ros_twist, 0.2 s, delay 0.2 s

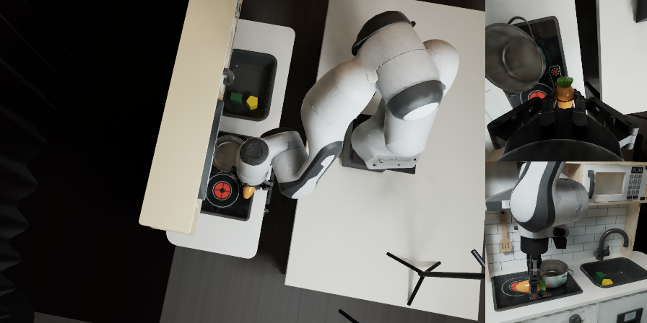R 368 216 61, 0 7 -100, -98 20 2, 35. Camera 354 466 1500, 3 -21 -98, -99 -17 0

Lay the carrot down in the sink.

twist: {linear: {x: -0.017, y: -0.079, z: 0.018}, angular: {x: -0.04, y: 0.00, z: -0.28}}
gripper: {position: 0.000}
